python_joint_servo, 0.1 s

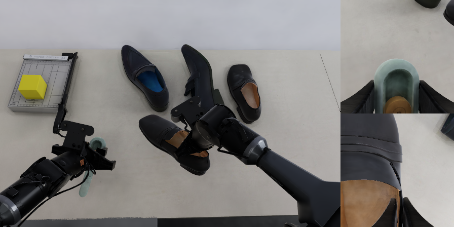R joints 42 89 -67 -3 60 8, 262 -102 172, 19 11 -98, 54 -84 1, 5. L joints -29 67 -31 15 22 -24, 257 172 146, 56 -22 -80, -32 -95 3, 42. Camera -11 3 859, 47 -5 -88, -4 -100 4
right.servo_j([0.727, 1.552, -1.176, -0.047, 1.041, 0.136])
right.gripper.move(0.005)
left.servo_j([-0.501, 1.168, -0.537, 0.262, 0.381, -0.420])
left.gripper.move(0.042)

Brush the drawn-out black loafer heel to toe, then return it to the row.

right.servo_j([0.596, 1.634, -1.182, 0.240, 0.987, -0.235])
right.gripper.move(0.000)
left.gripper.move(0.000)
